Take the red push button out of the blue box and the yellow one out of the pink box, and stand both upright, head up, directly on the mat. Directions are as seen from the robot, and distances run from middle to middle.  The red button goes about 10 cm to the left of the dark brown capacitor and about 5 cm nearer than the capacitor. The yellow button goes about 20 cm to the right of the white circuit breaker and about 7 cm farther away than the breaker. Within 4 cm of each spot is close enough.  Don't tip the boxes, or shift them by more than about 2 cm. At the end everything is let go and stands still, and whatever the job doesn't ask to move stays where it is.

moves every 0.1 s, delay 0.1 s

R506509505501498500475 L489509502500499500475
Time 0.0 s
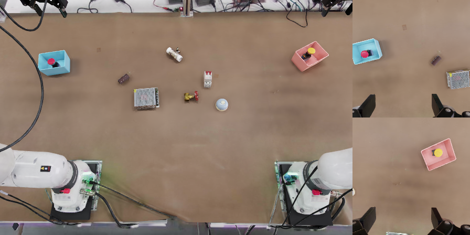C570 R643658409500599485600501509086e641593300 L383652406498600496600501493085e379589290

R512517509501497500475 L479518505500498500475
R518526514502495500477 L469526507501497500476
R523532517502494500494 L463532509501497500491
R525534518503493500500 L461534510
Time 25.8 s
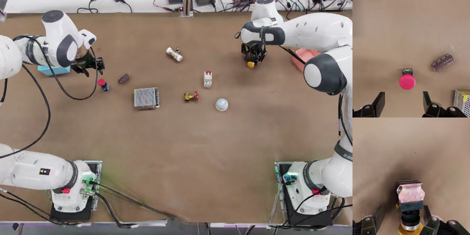C570 R600757427513598482572479434062e616630339 L397722387500600500599500517060e381589290

R507490498522497487500
R508490493523496486500
R510489490523496487500
R511490489522496487500
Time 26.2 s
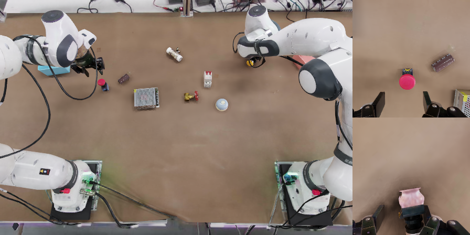C570 R600757433525597505571485431063e609627334 L397722387500600500599500517060e381589290

R512491489522496488500
R511493490522497488500
R510495490522497489500
R509499492522496489500
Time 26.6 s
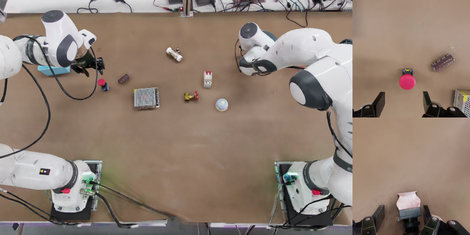C570 R602755434538588529571493430063e599625326 L397722387500600500599500517060e381589290

R509504495522496488500
R508506495515496491500
R507506495508497494500
R507503495503498497500
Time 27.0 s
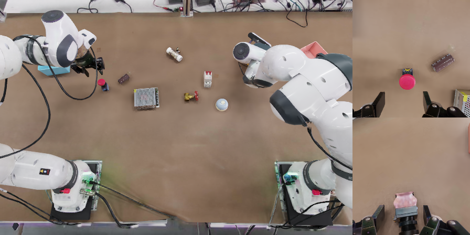C570 R603755434545576547572500431063e587629318 L397722387500600500599500517060e381589290

R508500496
R508497497
R507497496
R505499495
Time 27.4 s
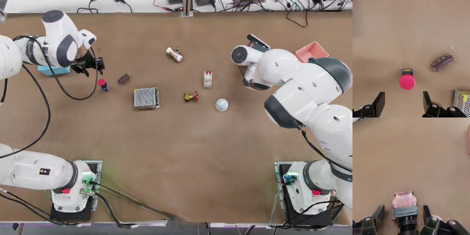C570 R604756434547574548572500431063e584632317 L397722387500600500599500517060e381589290

R504499494
R504500494
R504500494
R504500494
R504500494
R504500494
R505500494
R505500494
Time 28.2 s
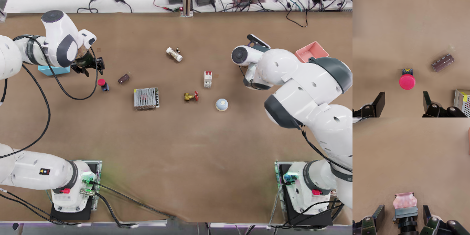C570 R604756434546574549573500431063e584631317 L397722387500600500599500517060e381589290

R504499494
R502498495
R500497496
R498497497
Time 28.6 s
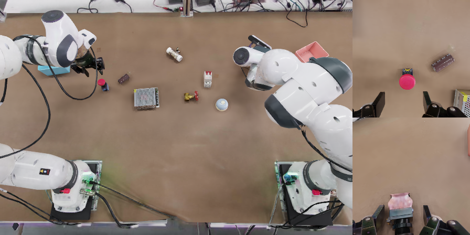C570 R605756433546574549573500432063e584631317 L397722387500600500599500517060e381589290

R498497497
R498497497
R498498497
R499498497
R499498497
R499498497
R498498497
R498498497
R498498501500500500492
R498499505500500500492
R498499505500500500460
R498499505500500500460
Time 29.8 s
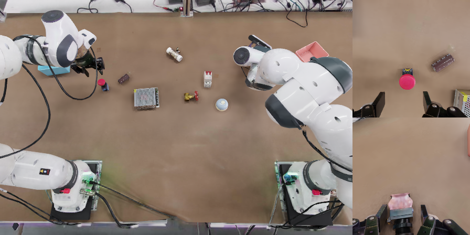C570 R605756433546574549573500432054e584631317 L397722387500600500599500517060e381589290

R498499505500500500460
R498499505500500500463
R498499505500500500463
R498500504499500500463
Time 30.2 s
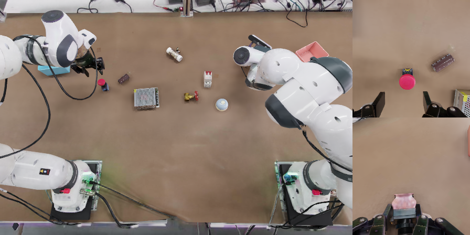C570 R605756434546574549573500432038e584631317 L397722387500600500599500517060e381589290

R499501503
R500502501
hold
hold
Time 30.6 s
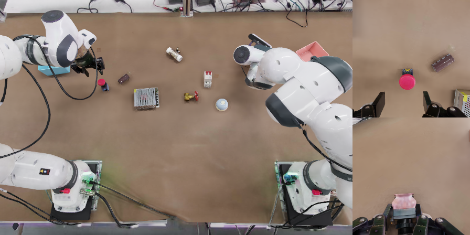C570 R605755435545574549573501432038e585631318 L397722387500600500599500517060e381589290

R500495499
R499489499
R499482498492499504490
R498477496485499509490
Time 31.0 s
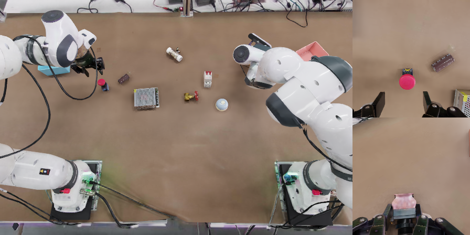C570 R605754435546574549573500432038e587630318 L397722387500600500599500517060e381589290

R496475493480500515490
R495471492477500518490
R492471489477500519490
R489476485477500518490
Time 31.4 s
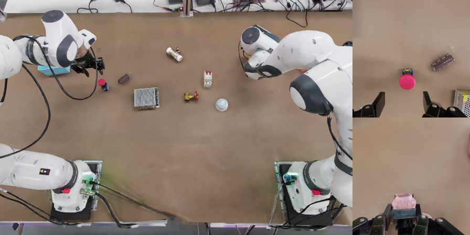C570 R604748434536587533573496432038e601620323 L397722387500600500599500517060e381589290

R484485481477500518490
R481493478477499517490
R479499478477499517490
R478502478477499517490
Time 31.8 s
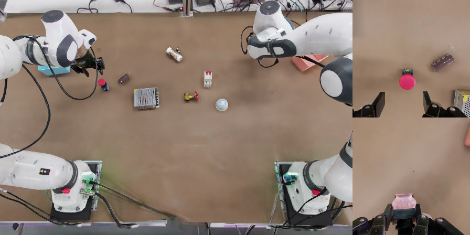C570 R601740429519597511574493433038e615612325 L397722387500600500599500517060e381589290

R478504479477500517490
R478505480477500517490
R477509482477500518490
R476515484477500518490
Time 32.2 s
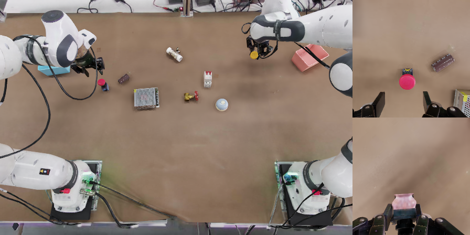C570 R597737421503599488575490435038e621613328 L397722387500600500599500517060e381589290

R476521485477500518490
R476524487476500518490
R479523493483500514490
R480524497484501513490
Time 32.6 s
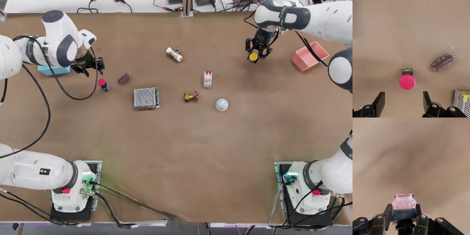C570 R593737415488593466577487438038e625619334 L397722387500600500599500517060e381589290

R481524496485501513490
R481522495485501513490
R484520498489501510490
R486519500490501510490
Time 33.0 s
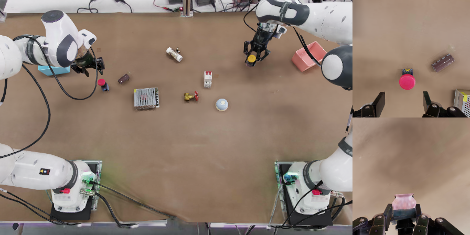C570 R591741413479586453578486439038e627627340 L397722387500600500599500517060e381589290

R486519500490501510490
R485518499489501511490
R486520500487501512490
R487521501486501512490
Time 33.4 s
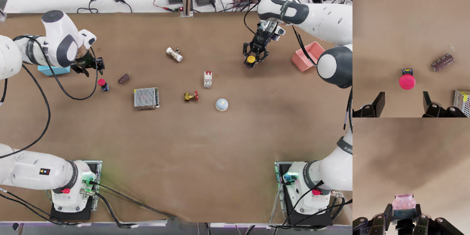C570 R590742412474580446579486441038e629635344 L397722387500600500599500517060e381589290

R488520502490501510490
R488518504494501508490
R488515503497501506490
R487510501498501504490
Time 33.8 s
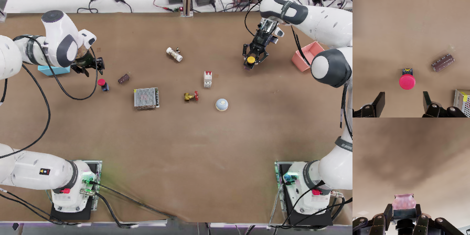C570 R590745412469573439580486442038e631644348 L397722387500600500599500517060e381589290

R487508499498501504490
R488508498498501504490
R489509497497501503490
R489509497497501503490
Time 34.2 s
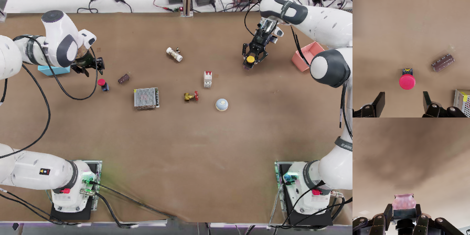C570 R589745413468573440580486442038e631645349 L397722387500600500599500517060e381589290

R489509497497501503490
R489510498498501503490
R489511498498501503490
R489512497498501503490
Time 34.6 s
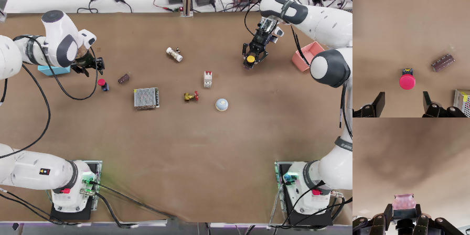C570 R589745413469573439580486442038e631645349 L397722387500600500599500517060e381589290

R489512497498501503490
R489516497499501504490
R488520497499501505490
R488521497499501505490
R488523497500502506490
R488524497501502506490
R488522497501502506490
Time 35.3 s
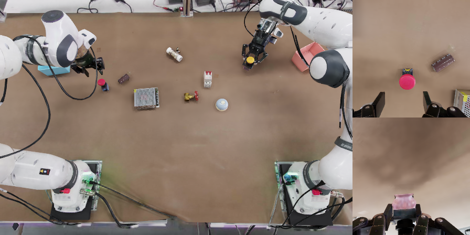C570 R589747413468573439581488442038e631646349 L397722387500600500599500517060e381589290

R489521495500502505490
R489520495499502505490
R489519495499502504490
R489519496499502504490
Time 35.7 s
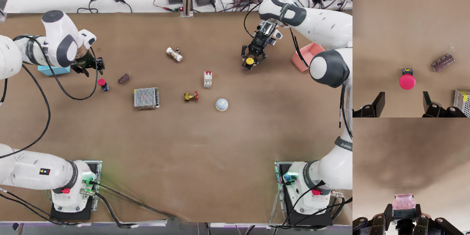C570 R589749413467573440581490443038e631646349 L397722387500600500599500517060e381589290

R489518496499502504490
R489518496499502504490
R489516496499502504490
R489515496499502504490
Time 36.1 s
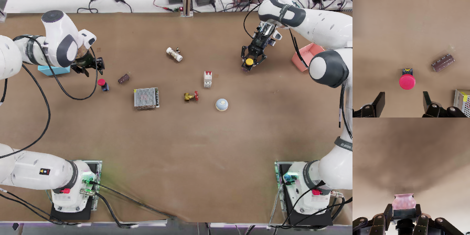C570 R589750413467573440581490443038e631647349 L397722387500600500599500517060e381589290

R489514496499502504490
R489514496499502504490
R490514496499502504490
R492513496499502503490
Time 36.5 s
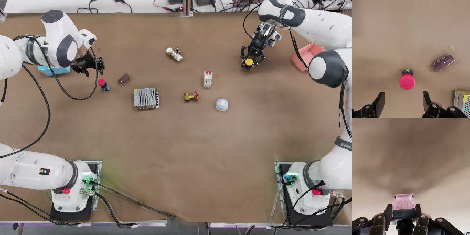C570 R588751412465573440581491442038e631647349 L397722387500600500599500517060e381589290

R495510497
R496505499
R497504499
R497504499
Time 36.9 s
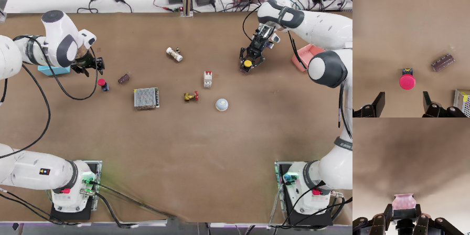C570 R587753412464572440581492441038e631648349 L397722387500600500599500517060e381589290

R497504499
R497504499
R497504499
R497504499
R497504499
R497504499
R497504499
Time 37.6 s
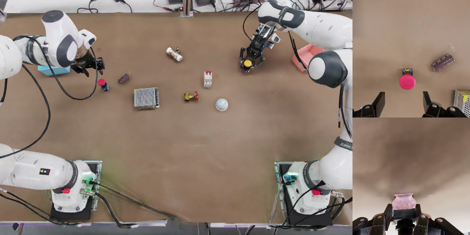C570 R587753412463571440580492441038e632648350 L397722387500600500599500517060e381589290

R497504499
R497504499
R497505499
R497505499
R497505499
R497505499500500500533
R497505499500500500533
R497505499500500500533
R499503499499500499523
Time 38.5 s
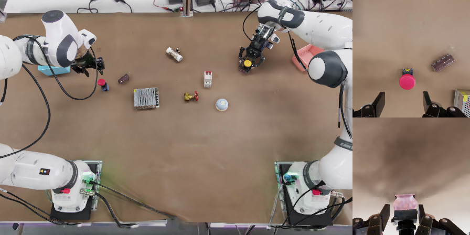C570 R586754412462571441580493441054e632648350 L397722387500600500599500517060e381589290

R503498500500500499510
R505494502
R505491503
R505491503
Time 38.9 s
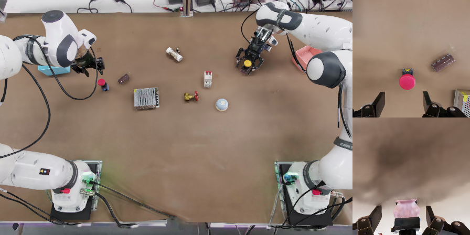C570 R585756411462571440580493441071e631650350 L397722387500600500599500517060e381589290

R505491502
R505491502
R505491502
R505491502
R508484506
R510478511
R515464518
R520452523
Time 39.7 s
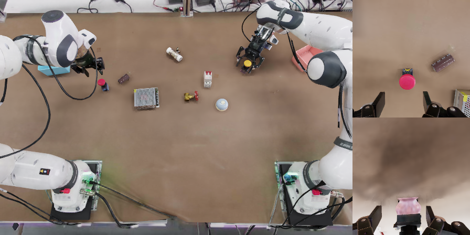C570 R585754413462571441580494440071e632649350 L397722387500600500599500517060e381589290

R523440527
R524433529498500497500
R518451521498500496500
R512474514499501496500
